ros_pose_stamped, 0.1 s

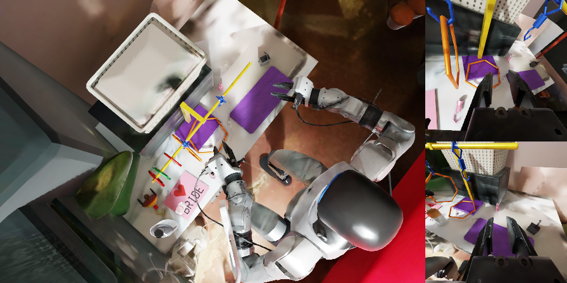R 282 -213 146, 88 36 -32, 37 -93 -1, 20. L 305 26 132, 78 -48 -40, -35 -87 36, 24. Camera 246 141 1170, 8 -11 -99, -78 -63 0
right_pose: {position: {x: 0.2823, y: -0.2126, z: 0.1458}, orientation: {x: -0.798, y: -0.151, z: -0.571, w: 0.114}}
right_gripper: {position: 0.0202}
left_pose: {position: {x: 0.3051, y: 0.0260, z: 0.1319}, orientation: {x: 0.836, y: -0.063, z: 0.485, w: 0.251}}
left_gripper: {position: 0.0243}

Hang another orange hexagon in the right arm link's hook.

right_pose: {position: {x: 0.2823, y: -0.2125, z: 0.1457}, orientation: {x: -0.798, y: -0.152, z: -0.571, w: 0.114}}
right_gripper: {position: 0.0196}
left_pose: {position: {x: 0.3036, y: 0.0105, z: 0.1222}, orientation: {x: 0.864, y: -0.104, z: 0.453, w: 0.196}}
left_gripper: {position: 0.0241}
